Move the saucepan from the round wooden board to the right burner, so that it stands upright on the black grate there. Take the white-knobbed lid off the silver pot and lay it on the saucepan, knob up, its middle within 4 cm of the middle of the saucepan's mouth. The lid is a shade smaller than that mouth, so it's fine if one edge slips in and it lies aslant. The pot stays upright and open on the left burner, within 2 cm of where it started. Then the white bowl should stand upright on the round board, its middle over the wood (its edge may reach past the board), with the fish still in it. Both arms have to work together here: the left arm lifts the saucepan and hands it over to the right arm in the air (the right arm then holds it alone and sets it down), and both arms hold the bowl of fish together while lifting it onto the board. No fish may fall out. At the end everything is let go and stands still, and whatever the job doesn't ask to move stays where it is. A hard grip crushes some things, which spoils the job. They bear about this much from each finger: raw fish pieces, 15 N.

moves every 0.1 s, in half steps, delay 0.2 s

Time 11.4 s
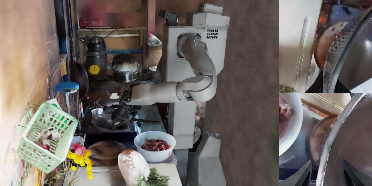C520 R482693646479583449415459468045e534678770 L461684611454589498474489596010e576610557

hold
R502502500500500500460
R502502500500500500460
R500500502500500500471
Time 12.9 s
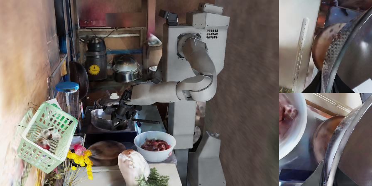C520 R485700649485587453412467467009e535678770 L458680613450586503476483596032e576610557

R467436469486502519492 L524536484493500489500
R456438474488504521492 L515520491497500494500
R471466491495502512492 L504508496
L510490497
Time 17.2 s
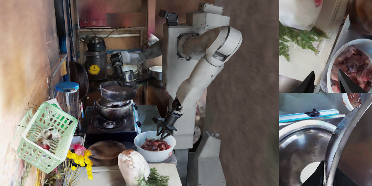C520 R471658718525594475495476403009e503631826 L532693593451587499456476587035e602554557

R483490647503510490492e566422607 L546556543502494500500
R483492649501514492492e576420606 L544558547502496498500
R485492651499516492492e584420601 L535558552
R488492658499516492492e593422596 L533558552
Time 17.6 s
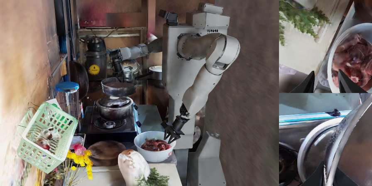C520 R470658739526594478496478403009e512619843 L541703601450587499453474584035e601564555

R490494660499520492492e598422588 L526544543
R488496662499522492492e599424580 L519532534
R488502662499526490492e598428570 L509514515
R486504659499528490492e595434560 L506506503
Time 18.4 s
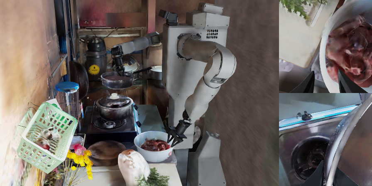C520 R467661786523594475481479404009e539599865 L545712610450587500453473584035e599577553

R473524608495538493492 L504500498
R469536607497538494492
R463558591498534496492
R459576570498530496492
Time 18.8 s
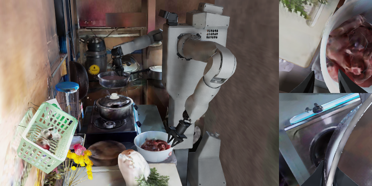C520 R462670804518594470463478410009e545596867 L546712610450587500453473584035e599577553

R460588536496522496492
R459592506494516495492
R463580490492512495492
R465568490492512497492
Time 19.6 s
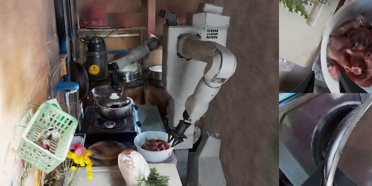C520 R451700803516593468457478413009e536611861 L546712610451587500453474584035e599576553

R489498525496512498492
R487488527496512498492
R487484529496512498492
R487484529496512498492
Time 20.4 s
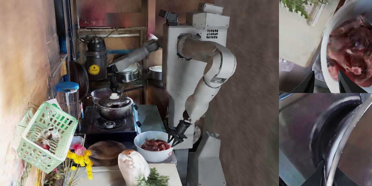C520 R451703804518593467454478414009e536614859 L546712610450587500453474584035e599576553

R497496506
hold
R501498494
hold
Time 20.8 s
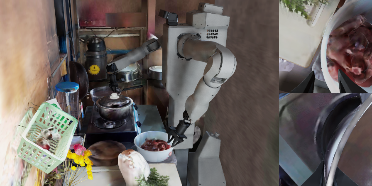C520 R450702807517593467452479415009e536613860 L546712610450587500453474584035e599576553

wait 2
R500502496
R503504492
R506506482
R509512475
R511518471
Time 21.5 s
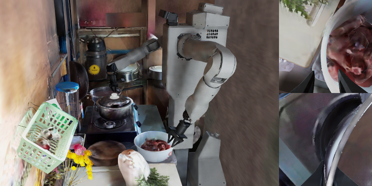C520 R450702805517593467452478415009e536614860 L546712610450587500453474584035e599576553

R513526473
R514530483
R511530495
R506524503
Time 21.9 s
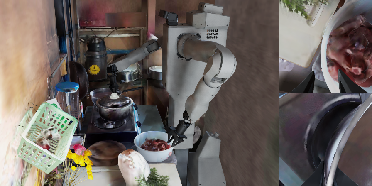C520 R451705800516593466452477415009e535615859 L546712610450587500453474584035e599576553

R501518506
R502510504
R504508500
R504506500
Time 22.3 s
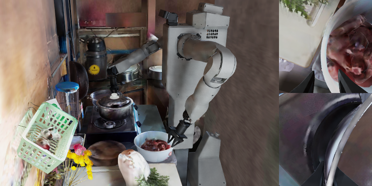C520 R451707800517593466452478415009e535617858 L546712610450587500453474584035e599576553

R504506500
R504506500
R504506500
R504506500
R502504500
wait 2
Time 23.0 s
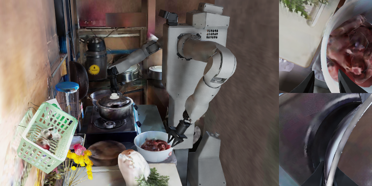C520 R452708800517593467452478415009e535617858 L546712610450587500453474584035e599576553

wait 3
R500500500500500500540
R500500502500500500540
R505508511506500499540
R524530526515498495524
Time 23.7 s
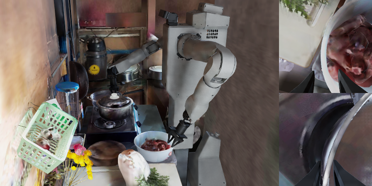C520 R449703797513591460452471418039e535617858 L546712610450587500453474584035e599576553

R530536525513498493510
R522528520509498493500
R509512511
R499502506
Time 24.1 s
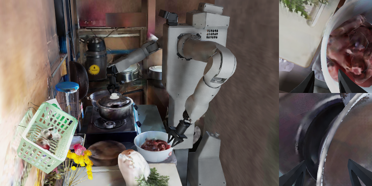C520 R451706798516592464452475416062e535616858 L546712610450587500453474584035e599576553

hold
R497486510
R495468514
R489436525
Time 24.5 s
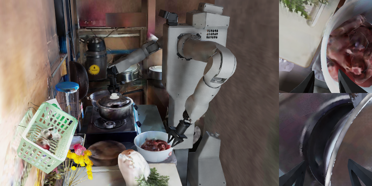C520 R451706799516592465452476415062e535615859 L546712610450587500453474584035e599576553

R482406536
R481394512498512498500
R488398483495522489500
R498424436492528483500
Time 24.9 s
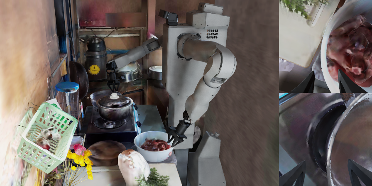C520 R449688803517592463446477419062e536610861 L546712610450587500453474584035e599576553

R505448406490532479500
R511460393488532477500
R511462393488532477500
R510462395490534477500
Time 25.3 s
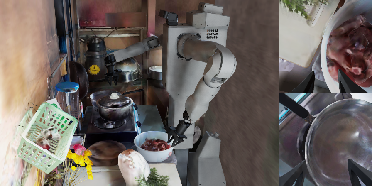C520 R449678788519587454427481434062e534609860 L546712610450587500453474584035e599576553

R512460397490532479500
R510460395490528481500e482534480
R510466395492526481500e480540476
R519478387492522483500
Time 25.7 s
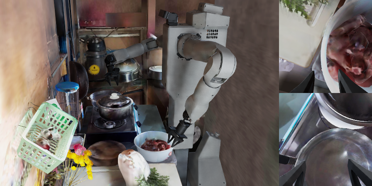C520 R451669768520581444411490455062e530613857 L546712610450587500453474584035e599576553

R527490388494516483500
R519482387493512487500
R513480389495510491500
R515482387496506496500
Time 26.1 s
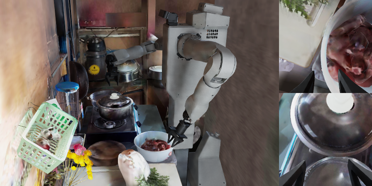C520 R454666747519576438405499469062e524620851 L546712610450587500453474584035e599576553

R515480387
R513486413e469544451
R508490437e478536462
R505496468
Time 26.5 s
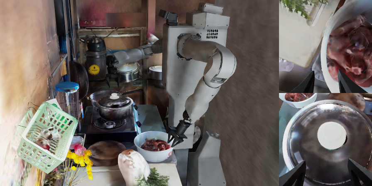C520 R455662727518575436404499473062e518627844 L546712610450587500453474584035e599576553

R507506493
hold
hold
hold
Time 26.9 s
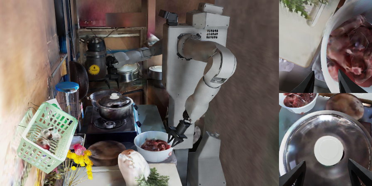C520 R456662723518574436404499472062e516630840 L546712610450587500453474584035e599576553

R501510494
R499518486
R503530472
R508540461
R512542461
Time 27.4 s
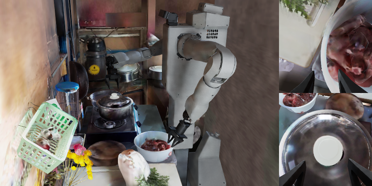C520 R455664721518575436404499472062e515631838 L546712610450587500453474584035e599576553

R511536467
R506524479
R504516484
R501508492
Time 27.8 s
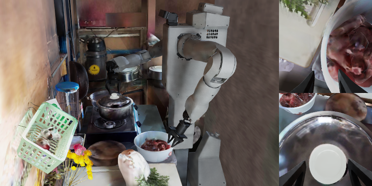C520 R457671715519574436404499472062e514635835 L546712610450587500453474584035e599576553

R500504496
R502504498
R502504498
hold
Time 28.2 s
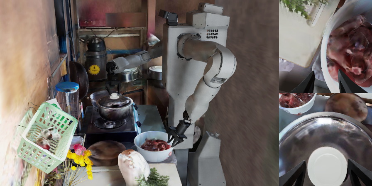C520 R457671714519574436404499472062e514636834 L546712610450587500453474584035e599576553

hold
hold
hold
R500500500498500498460
R500500500498500498460
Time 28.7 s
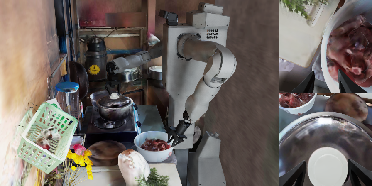C520 R457672714519574436404500472062e514636834 L546712610450587500453474584035e599576553

R500500500500500500460
R500500500500500500460
R502498498500500500460
R502498498500500500460
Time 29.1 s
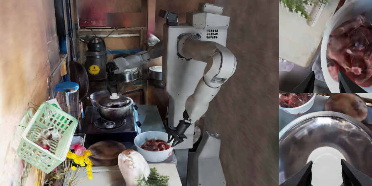C520 R457672714518574436404500472042e514636834 L546712610450587500453474584035e599576553

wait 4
R500488500
R500478502
R497456514
R498434524
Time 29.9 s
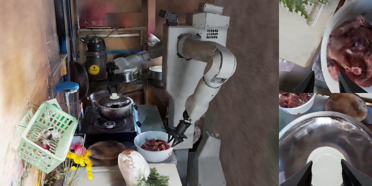C520 R457672714518575436404500473042e514635835 L546712610450587500453474584035e599576553

R487444567498502500490
R472470600498506504490
R474496622502506502490
R478506624
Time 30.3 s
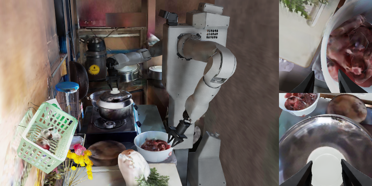C520 R456662724518574435404500473042e517630840 L546712610450587500453474584035e599576553

R480504617500504500490e551468549
R476498616498506502490e550470545
R479500614498506500490
R484506617
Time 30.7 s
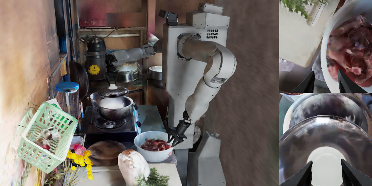C520 R450663747515574435403499477042e526623851 L546712610450587500453474584035e599576553

R478500616500504500490
R474494616500506502490
R459516590500506502490
R447544567
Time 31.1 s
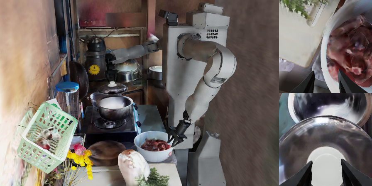C520 R447666772515575435402502480042e532618856 L546712610450587500453474584035e599576553

R444560521
R447558489
R467542469
R479530468e485540472
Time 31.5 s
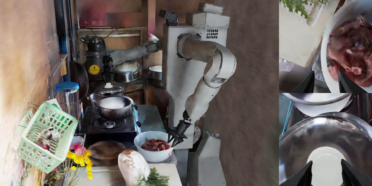C520 R438678779514575436402503482042e531620855 L546712610450587500453474584035e599576553

R494514479e497524486
R499512488
R504510496
R504504498
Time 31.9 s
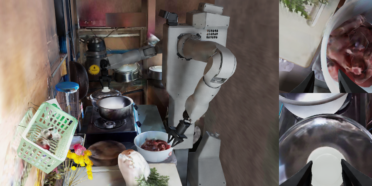C520 R435681774512574434402500482042e528626850 L546712610450587500453474584035e599576553

R504502500
R504502500
R506500501
R506500501
R504502500
R504502500
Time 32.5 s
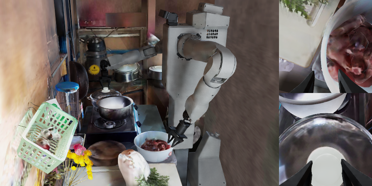C520 R435682774512574434402499482042e528626850 L546712610450587500453474584035e599576553

R504502500
hold
R504502500
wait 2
R502502500500500500527
R502500500500500500527
R500502500500500500523
R488496499500504504505
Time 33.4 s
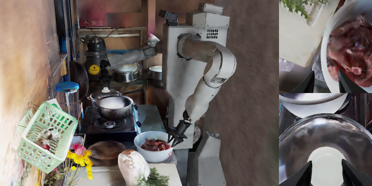C520 R437682775515574435402502480063e528627850 L546712610450587500453474584035e599576553

R488494499
R492494499
R496496500
R495484512
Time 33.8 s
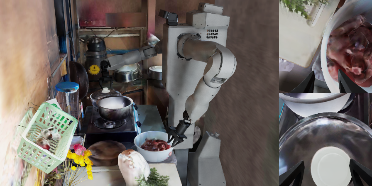C520 R436683774514574434402501481067e528626850 L546712610451587500453474584035e599576553

R494472523
R502444542
R511424555
R546444519498498502500
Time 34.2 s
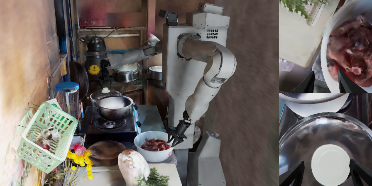C520 R436679777514574434402501481067e530624852 L546712610451587500453474584035e599576553

R581478476
R608506446496494496500
R618522441497494492500
R608514446498496496500
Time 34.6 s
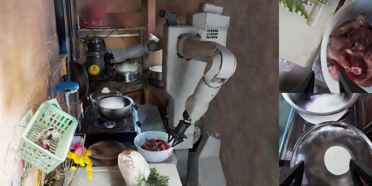C520 R448669775513572432402498479067e537615859 L546712610451587500453474584035e599576553

R605508450498496498500
R603506450498496498500e540476520
R606508448498496496500e537480516
R612510443496496496500
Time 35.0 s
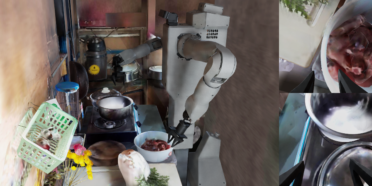C520 R467670764515570431403499477067e545610864 L546712610451587500453474584035e599576553

R618512441497494494500
R604512444500492498500
R594512439500492502500
R589516428499486506500
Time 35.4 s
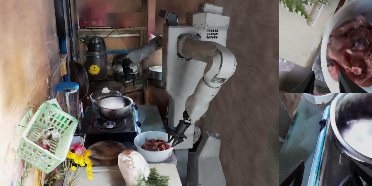C520 R490672751519569430404499473067e550609866 L546712610451587500453474584035e599576553

R588524422501482506500
R575528409503478510500
R563530408503476514500
R537516435499484510500
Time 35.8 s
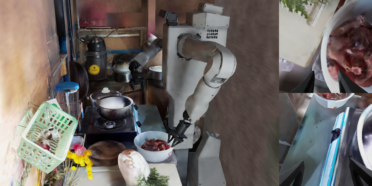C520 R504677738522572434407494463067e550615863 L546712610451587500453474584035e599576553

R524512438501484510500e488574461
R510512463505488511500e491554469
R520522438503484512500
R521518452501488508500
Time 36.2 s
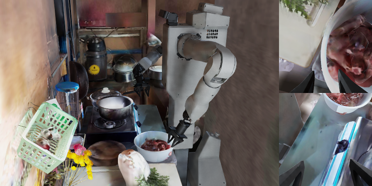C520 R511682728524576439413489452067e548629856 L546712610451587500453474584035e599576553

R518518441503484510500
R506512462503488510500
R514518441503480514500
R517530431506476519500
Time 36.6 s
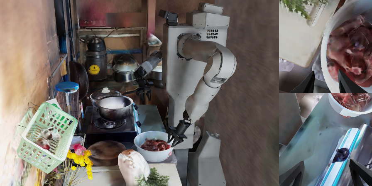C520 R516686718525579444420485442067e544640848 L546712610451587500453474584035e599576553

R514520443505482513500
R511514433501482514500
R511532431508476519500
R525540412508472521500
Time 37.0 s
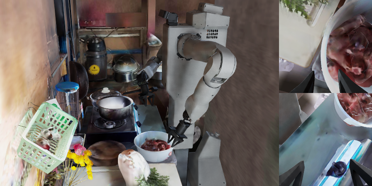C520 R518692708523584451431478431067e538650836 L546712610451587500453474584035e599576553

R526532402504474520500
R515516433503484512500
R514520437503484510500e481538430
R504518460503490510500e491524453
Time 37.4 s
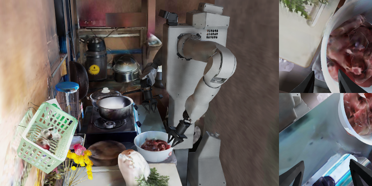C520 R524700692520589460448475418067e531660821 L546712610451587500453474584035e599576553

R526530436503488508500
R542536420503486508500
R550544404501490506500
R552536399
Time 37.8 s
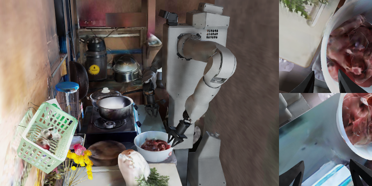C520 R530708681518592465457475413067e529666808 L546712610451587500453474584035e599576553

R540528426
R529520449
R516512479
R505506492
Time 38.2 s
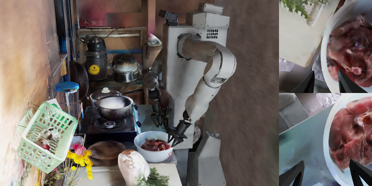C520 R536712667517592464458474413067e529671796 L546712610451587500453474584035e599576553

hold
hold
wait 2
R502512498500500500469 L494512497
R504522496500500500469 L488522495
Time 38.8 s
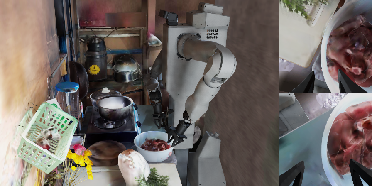C520 R537713667518592464458474413067e530672794 L546712610451587500453474584035e599577553

R509538491500500500483 L477538494
R514548485 L468548497
R514546481 L464548500
R512540481 L470544503
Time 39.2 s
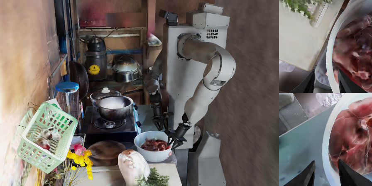C520 R537720665517592464457474413035e532673793 L543719608451587498452475584035e598582553

R507526487 L479530506
R507516491 L485518505
R505506494 L490508501
R502502496 L494502501
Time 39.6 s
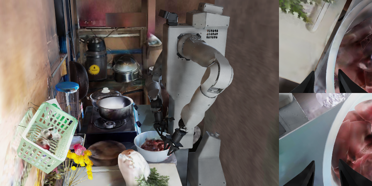C520 R539726663517592465457475413035e534675791 L539726608451587499453474584035e597589553

L494500499
L496500500
L496500500
L496500502
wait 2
R500498500500500500465 L498500500500500500465
